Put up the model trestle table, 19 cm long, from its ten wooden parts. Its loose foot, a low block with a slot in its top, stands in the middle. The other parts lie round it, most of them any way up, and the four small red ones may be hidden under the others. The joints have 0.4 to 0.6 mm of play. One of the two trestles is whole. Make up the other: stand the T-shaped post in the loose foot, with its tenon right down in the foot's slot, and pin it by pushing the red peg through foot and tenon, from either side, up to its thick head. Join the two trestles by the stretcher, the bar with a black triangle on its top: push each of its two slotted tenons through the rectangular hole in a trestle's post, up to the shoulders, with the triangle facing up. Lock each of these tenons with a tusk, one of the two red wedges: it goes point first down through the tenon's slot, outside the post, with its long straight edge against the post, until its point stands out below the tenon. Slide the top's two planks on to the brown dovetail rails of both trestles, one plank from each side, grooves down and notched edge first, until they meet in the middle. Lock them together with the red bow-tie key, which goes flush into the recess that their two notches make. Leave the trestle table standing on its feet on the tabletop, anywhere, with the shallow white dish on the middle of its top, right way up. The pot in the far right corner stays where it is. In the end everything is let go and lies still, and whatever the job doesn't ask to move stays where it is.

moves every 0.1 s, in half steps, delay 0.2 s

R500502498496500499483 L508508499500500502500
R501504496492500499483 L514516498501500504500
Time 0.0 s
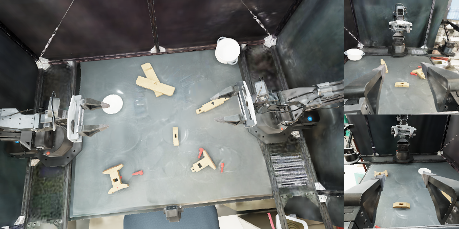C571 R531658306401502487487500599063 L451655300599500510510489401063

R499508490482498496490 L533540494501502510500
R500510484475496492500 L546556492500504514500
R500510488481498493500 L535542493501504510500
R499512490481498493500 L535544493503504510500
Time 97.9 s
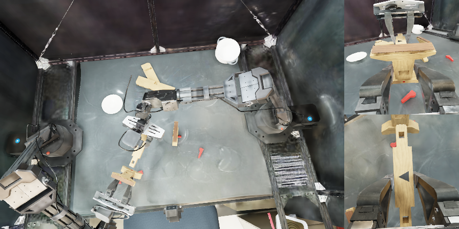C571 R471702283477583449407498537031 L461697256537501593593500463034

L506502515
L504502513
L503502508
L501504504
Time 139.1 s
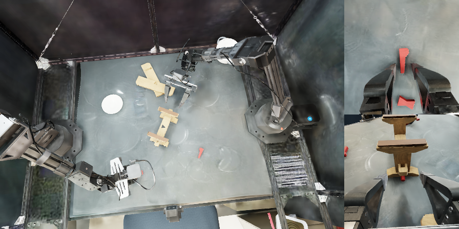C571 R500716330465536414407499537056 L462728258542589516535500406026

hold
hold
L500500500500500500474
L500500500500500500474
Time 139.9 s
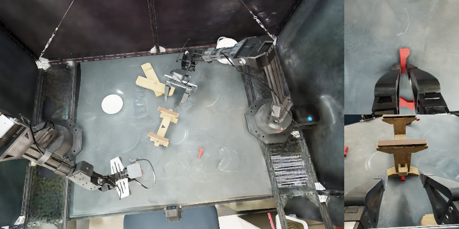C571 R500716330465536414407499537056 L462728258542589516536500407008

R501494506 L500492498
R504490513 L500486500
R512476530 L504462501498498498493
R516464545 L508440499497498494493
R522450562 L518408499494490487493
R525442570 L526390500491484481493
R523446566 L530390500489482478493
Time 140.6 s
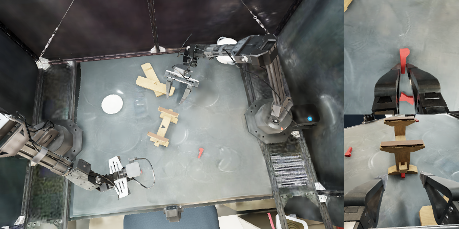C571 R502711335465536414407500538056 L462723258542589517538499407008

R521454555 L532398500489480478493
R519458549 L532404502489480478493
R512472532 L522432501492486485493
R509462521505500507468 L528420504490480483493
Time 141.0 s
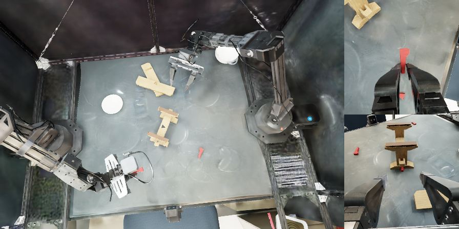C571 R507703346465536414407500538056 L466706259550585517547490412008

R510448516507500511468 L540398504487474478493
R506434489513500520481 L548382505487466476493
R501430464518502529500 L552384507487464476493
R495434435521502535500 L552394507487462478493
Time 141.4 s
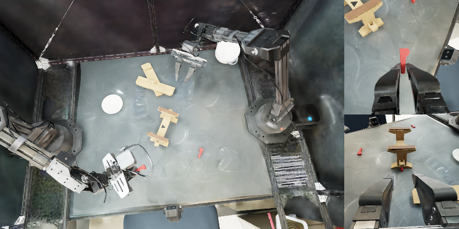C571 R509696349463537415408495538026 L471693260555581520558480421008

R491440418521500535500 L551406509488460482493
R490450414521496535500 L549424509492460487493
R491456418520496533500 L547440511493462489493
R492470440513498524500 L535458507495474491493
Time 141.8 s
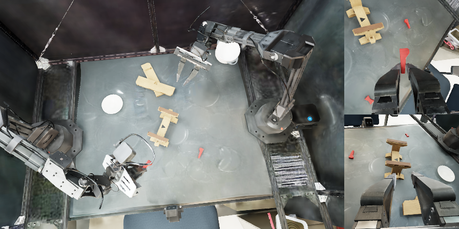C571 R508684340454539420412470536025 L479677261558576528572468439008

R492476440513498522500 L537468507497472492493
R493476434517496527500 L541472508497468494493
R494482441513496522500 L533476507499474496493
R492484438513496522500 L533486509499472496493
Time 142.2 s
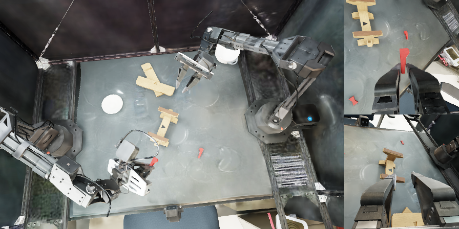C571 R506677329449539424418451530025 L486671263555575537581463456008

R491484432515494524500 L539492509499466496493
R492488442511494520500 L533494509501472496493
R491492434511494520500 L529496508503476496493
R490494430513494524500 L529498506501476496493
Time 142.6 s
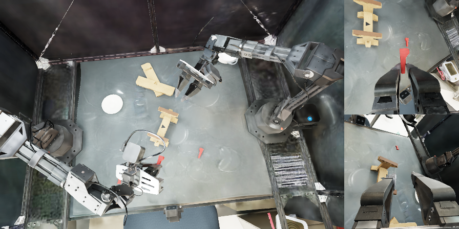C571 R505672319445538426426436522025 L491670264548575546588461472008

R491496434511492520500 L525498506500480498493
R493500430509490519500 L518496504500486498493
R492502428511492522500 L512494504500490498493
R492504430511492520500 L510492501501494496493
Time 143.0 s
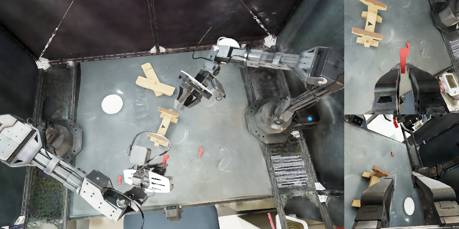C571 R504668308443536426436424513025 L496672265541574553591461484008

R490510424512490518500 L508490501
R490514424512490518500 L504486503
R493516422510490516500 L504484503
R493514447507494509500 L504486501
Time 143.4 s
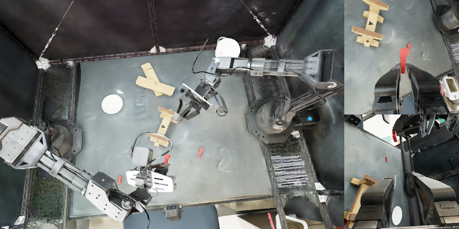C571 R503667296442533426448414502025 L497673265539574554591462487008

R494518457505496505500 L504486501
R493520463505496505500 L502490502
R496520459505494505500 L500492502
R497522463504494503500 L500492502
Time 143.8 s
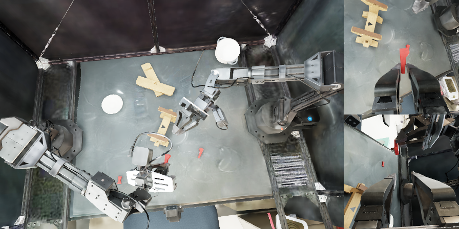C571 R502667286442532425456410495025 L497673265540574554591461487008

R494520469504496501500 L500494500
R493522477502498500500 L500494500
R494522483 L500494500
R496524485501498496500 L500496500
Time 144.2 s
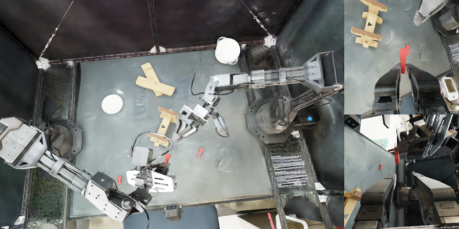C571 R501667281443532425461408491025 L497672265540574555591460487008

R496526483503498496500
R495524479
R495526479503498496500
R496526485
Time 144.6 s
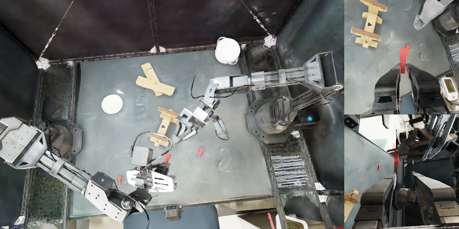C571 R501667279442531424463408490025 L497672265540574555591460487008

R497524492
R497522495
R497524495
R497524495
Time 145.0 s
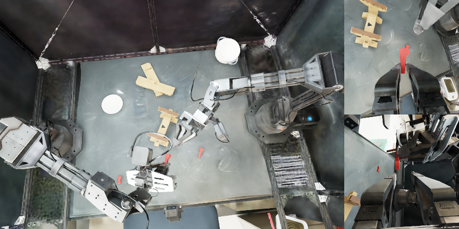C571 R501667277443531424464407489025 L497672265540574555591460487008

R497524495
R499518496
R499510496
R500506498
hold
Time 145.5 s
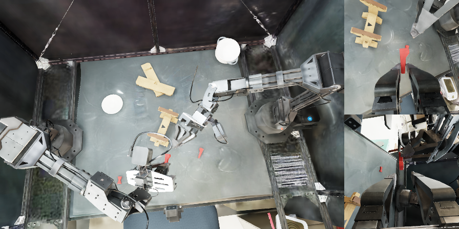C571 R501670277443533424462408489025 L497672265540574555591460487008

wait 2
R493502495
R489506488501498496500
R485508480
R480502481500498498500
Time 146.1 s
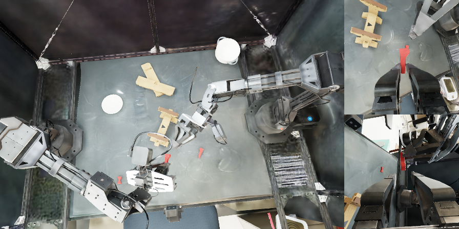C571 R500671276444534424460409489025 L497672265540574555591460487008

R482500483
R484496488498498500500
R486496488
R489492490
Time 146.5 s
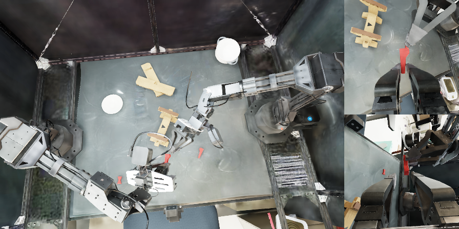C571 R498674273446535424459410488025 L497672265540574555591460487008

R489490488
R488494488
R489492490
R491490495
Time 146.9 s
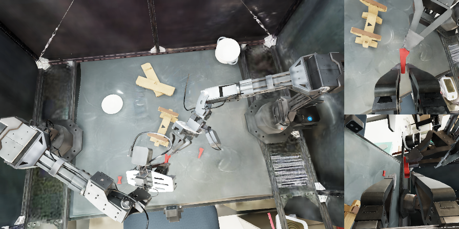C571 R497675271447535423458410488025 L497672265540574555591460487008

R494490499
R494488499
R494488499
R494488499
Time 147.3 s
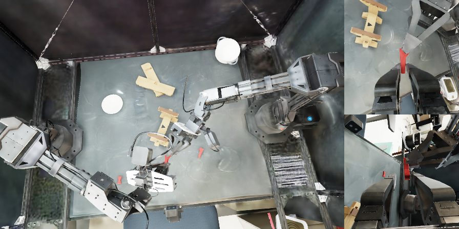C571 R496675270447535423458410488025 L497672265540574555591460487008

R496492499
R498494500
hold
hold
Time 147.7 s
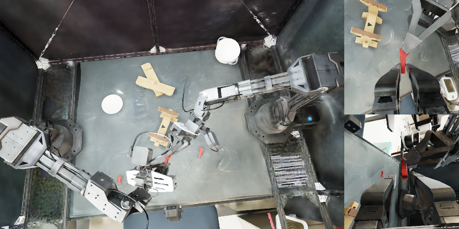C571 R496674270446534423459410489025 L497672265540574555591460487008

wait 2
R500500502500500498475
R500500500500500498475
R500502500500500500488
R500500500500500500493
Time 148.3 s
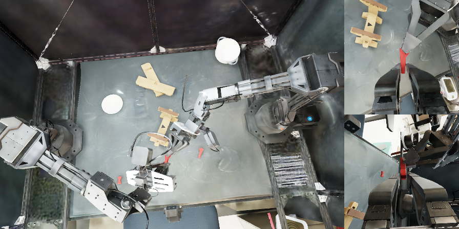C571 R496674270446534423458410489010 L497672265540574555591460487008

R502502500500500500493
R500500500500500500493
L500500500500500500519
L500500500500500500519
L500502500500500500514
hold
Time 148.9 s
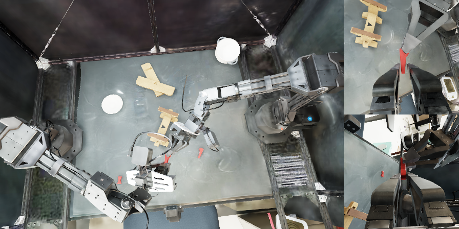C571 R496674270446535423458410489008 L497672265540574555591460487017

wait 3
R500502500 L496494497
L493492491
L488482484
L485470476
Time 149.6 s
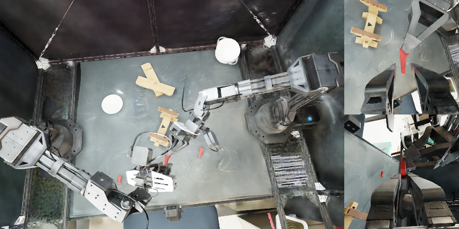C571 R496673270446534423458410489008 L497672265540574555591460487025

R501502506502500502493 L482464469
R501498510505498507493 L482460469
R503498521512494514493 L487468478
R504494531518494519493 L490476483
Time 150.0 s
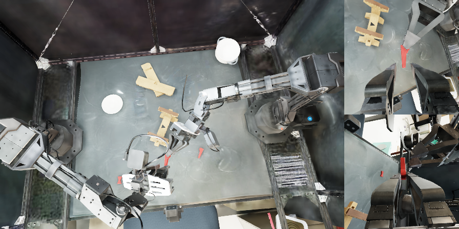C571 R496673270446534423460409488008 L495668262539573555591460488025

R505490539525492526493 L493484489
R506488541528490530493 L497488492
R508488544530488532493 L499492494
R508490546530488530493 L499492494
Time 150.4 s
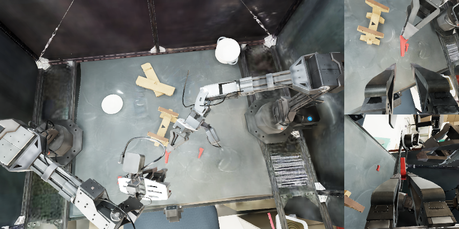C571 R496673275446536424472407475008 L493665261539573555591460488025

R508492546532488529493 L499492494
R508494546532488529493 L499494494
R508494546532486531493 L499494496
R508496546532486529493 L498496498
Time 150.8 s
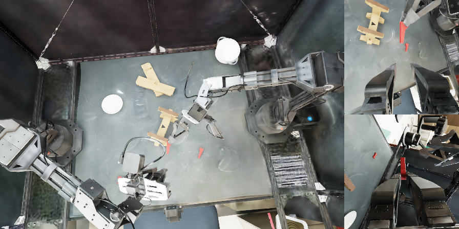C571 R496671282444540427493410456008 L493665260540573555591460488025

R506496547535486527493
R506496545535486527493
R506496547535486527493
R506498547535484527493
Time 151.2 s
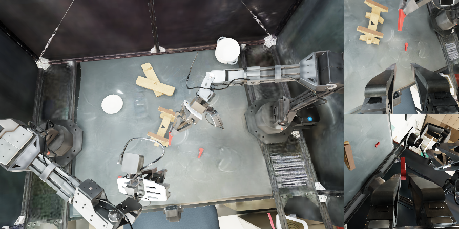C571 R498671289444545430513422439008 L493664260540573555591460487025

R503498549537484527493
R503498549537484525493
R503500549537482525493
R505502549537482523493
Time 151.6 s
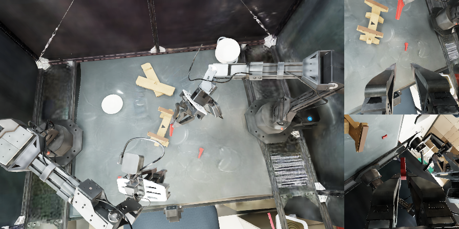C571 R499671297443550435531439427008 L493664260540573555591460487025

R505504551537482521493
R507504551537480521493
R507508553538478519493
R505510553538478519493
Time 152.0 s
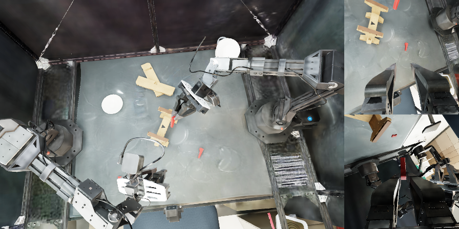C571 R500672304443556439547462421008 L493664260540573555591460487025

R505514553538478517493
R505520553538478515493
R504524555539476513493
R504524557539474511493
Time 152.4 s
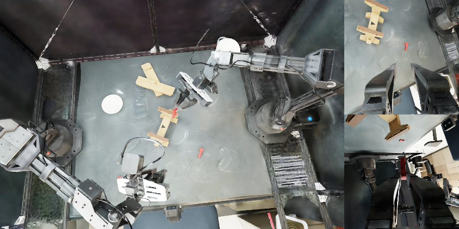C571 R501674312445562445561486422008 L493664260540573555591460487025

R504526555537472511493
R504528555537472509493
R506530555535470509493
R508532558535470507493
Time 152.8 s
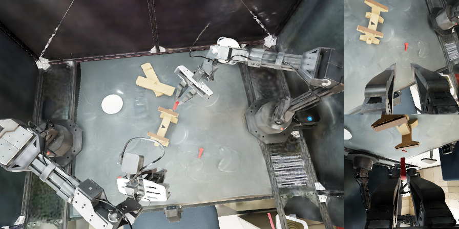C571 R502678319448570450574507433008 L493664260540573555591460487025

R506534559535470507493
R504536557534468505493
R500544544530472502493
R495552534524478501493
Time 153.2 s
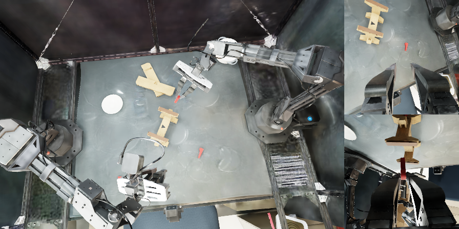C571 R504683327453577456584523451008 L493664260540573555591460487025

R484562514516486502493
R478568499510492501493
R485552490506494501493
R490546484504496499493
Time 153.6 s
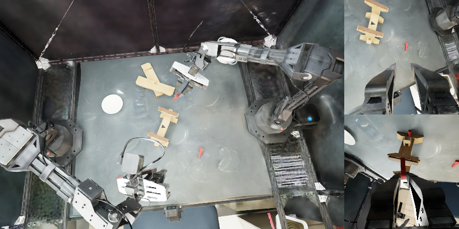C571 R502692332457581460589529464008 L493664260540573555591460487025

R490542484
R490542483
R492534485
R496528485
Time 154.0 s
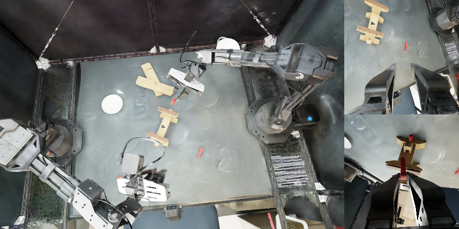C571 R499699329458581460589529465008 L493664260540573555591460487025

R496520487
R498518488
R498518488
R500518488
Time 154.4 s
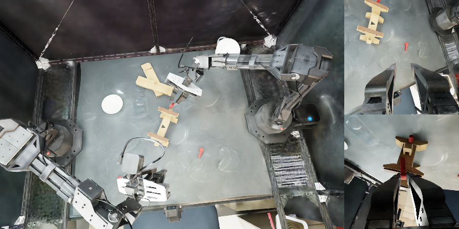C571 R498703326458582460589529465008 L493664260540573555591460487025

R500518488
R499516490
R501512494
R504510499
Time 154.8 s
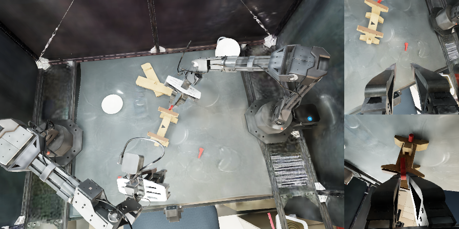C571 R497705324458581460589529465008 L493664260540573555591460487025

R504508499
R504506501
R504508501
R504506501
R504506501
R502504500
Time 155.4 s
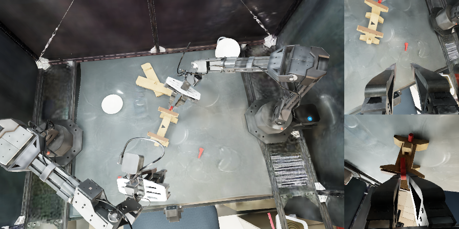C571 R497705324458582461589529465008 L493664260540573555591460487025

hold
hold
hold
hold
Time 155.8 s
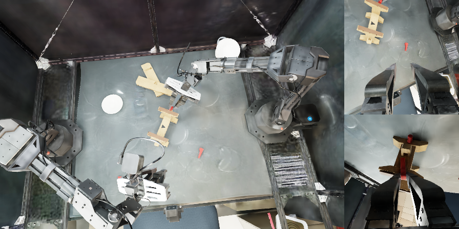C571 R497706324458582461589530466008 L493664260540573555591460487025

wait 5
R500504498500498502493
R501508496
R499512494499498504493
R499514494501498504493
R499510496
R499510494
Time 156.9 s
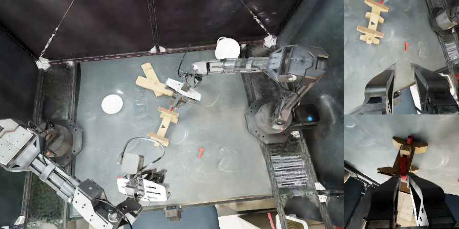C571 R497707323457582461589531468008 L493664260540573555591460487025

R501512496
R501510496
R501504496
R505506497
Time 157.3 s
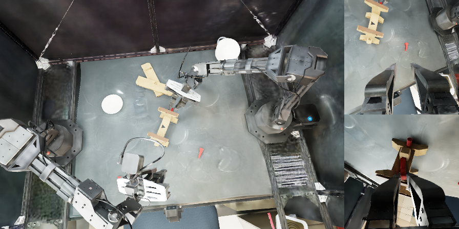C571 R497709323457581461589533469008 L493664260540573555591460487025

R507506493
R509506493
R509506493
R509506493
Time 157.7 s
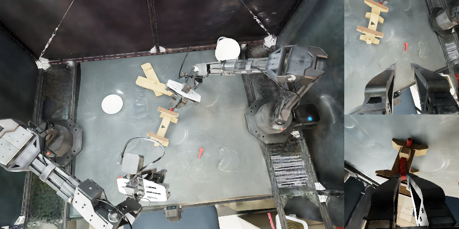C571 R497709323456581461589533468008 L493664260540573555591460487025

R507504495
R507504495
R505504495
R505504495
R505504495
R505504495
R505504495
R505504495
R507504495
R505504495
R505504495
R505504495
R505502497
R503500496
R505500497
